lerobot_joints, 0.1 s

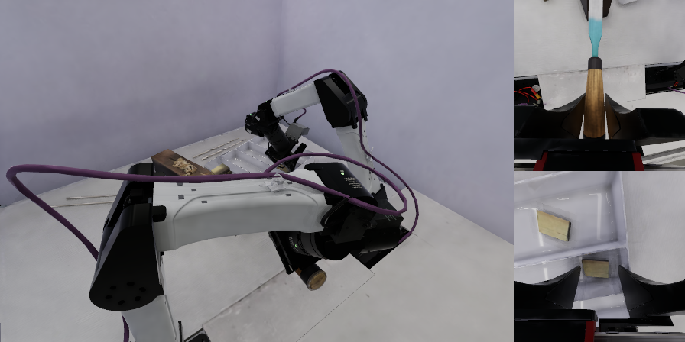R joints 10 118 86 -65 33 98, 367 -301 33, 1 -55 -83, -100 -6 4, 71. L joints -112 92 85 -89 -43 -109, -11 19 183, 67 -17 -72, -12 -99 12, 33. Camera -251 274 633, 65 -47 -60, -59 -81 0
{"right_j1.pos": 10.3, "right_j2.pos": 118.1, "right_j3.pos": 86.0, "right_j4.pos": -64.7, "right_j5.pos": 33.2, "right_j6.pos": 97.9, "right_grip.pos": 76, "left_j1.pos": -111.7, "left_j2.pos": 92.3, "left_j3.pos": 85.5, "left_j4.pos": -89.4, "left_j5.pos": -43.0, "left_j6.pos": -109.3, "left_grip.pos": 35}

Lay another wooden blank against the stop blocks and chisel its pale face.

{"right_j1.pos": 11.0, "right_j2.pos": 118.7, "right_j3.pos": 86.0, "right_j4.pos": -63.1, "right_j5.pos": 33.4, "right_j6.pos": 98.2, "right_grip.pos": 75, "left_j1.pos": -111.7, "left_j2.pos": 92.3, "left_j3.pos": 85.5, "left_j4.pos": -89.4, "left_j5.pos": -43.0, "left_j6.pos": -109.3, "left_grip.pos": 23}
